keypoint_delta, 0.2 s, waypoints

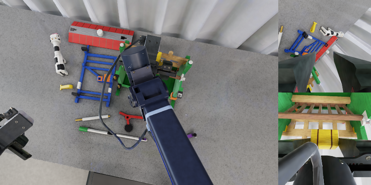R 40 575 232, 17 73 66, -97 1 23, 62. L -331 510 37, -1 76 65, -56 -55 62, 34. Camera 768, 1 98 21, 100 -1 0

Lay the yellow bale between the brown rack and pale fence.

R491524507463498510543496494 L501500501499500499499501500
